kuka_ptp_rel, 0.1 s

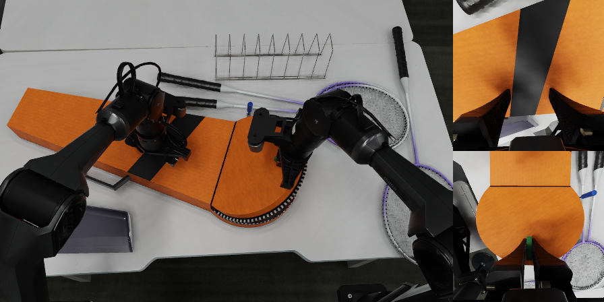R joints 27 97 -72 7 65 -52, 296 -143 156, 2 15 -99, 95 -31 -3, 8. L joints -24 122 -89 -1 65 1, 355 122 80, -2 1 -100, -47 -88 0, 72. Camera -1 6 908, 39 -4 -92, -5 -100 2

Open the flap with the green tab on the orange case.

R: PTP_REL {A1 -0.17, A2 -0.35, A3 -0.43, A4 1.37, A5 -0.19, A6 -0.64}
R: GRIP(5.8)
